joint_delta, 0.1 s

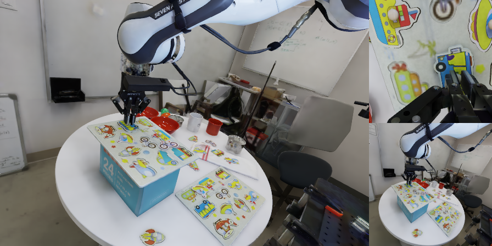R joints 17 57 -3 -70 2 126 24, 729 192 191, -1 -1 -100, 16 99 -1, 11. Camera 254 499 485, 56 -72 -42, -69 -68 24

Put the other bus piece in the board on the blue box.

R499507500507500505500489
